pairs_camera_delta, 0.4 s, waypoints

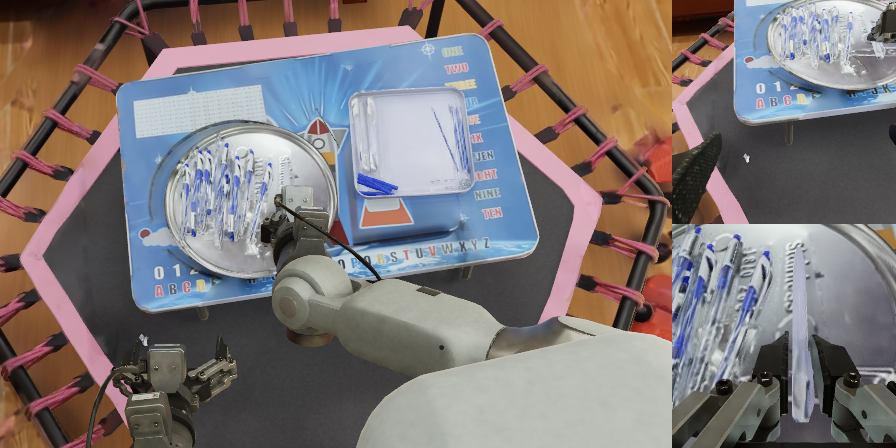R -73 -23 1381, -13 -34 93, 99 1 14, 17. L -202 149 1178, -6 -46 88, 100 -7 3, 100. Camera 1262, 0 -42 -91

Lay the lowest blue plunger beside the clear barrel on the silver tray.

R: position x=+2 y=-9 z=-17 rotation rx=+0.2 ry=+0.2 rz=-0.4 grip=+2
